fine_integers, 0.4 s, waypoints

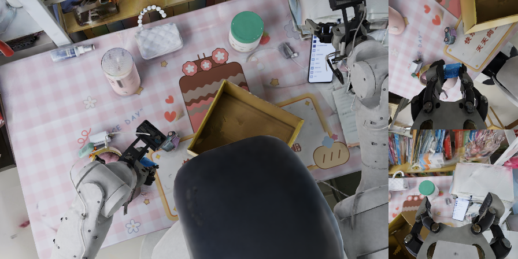R 456 -424 255, 82 -6 -57, -8 -100 -1, 120. L 281 113 141, 18 -37 -91, -86 -51 3, 30. Camera 135 40 1337, 15 -6 -99, -34 -94 0
45646,-42417,25543,27516,-1216,14498,12020,28053,11323,14067,24871,-14064,5136,3002

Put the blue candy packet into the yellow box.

45646,-42427,25540,27516,-1233,14523,12020,27345,-4786,16962,21751,-16769,5491,0
